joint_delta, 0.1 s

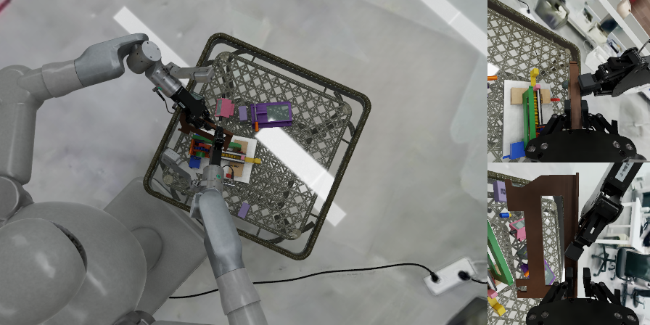R joints 108 42 -115 -112 32 27 6, 507 8 296, 64 57 -52, 55 15 82, 13. L joints -82 41 84 -72 -88 47 -47, 505 47 286, 3 -89 -46, -74 -33 59, 13. Camera 414 -191 1491, 7 7 -99, 71 -70 0

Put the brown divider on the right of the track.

R520532498466500508512501 L500500500500500500500487
